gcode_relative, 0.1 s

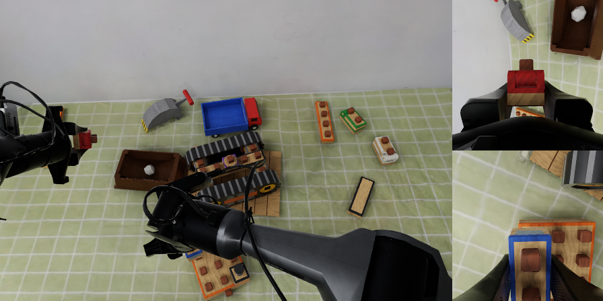R 207 102 88, 15 7 -99, 39 -92 0, 31. L 393 330 170, 69 -13 -71, -72 4 -70, 31. Camera 13 -3 711, 54 5 -84, 1 -100 -5

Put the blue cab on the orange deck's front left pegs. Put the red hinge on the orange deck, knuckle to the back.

T1 G91 G1 X0.5 Y0.1 Z-1.8 A0.0 B0.0 C0.0 S17.0
T2 G91 G1 X-1.9 Y-5.4 Z4.1 A-1.8 B-0.2 C0.2 S17.4
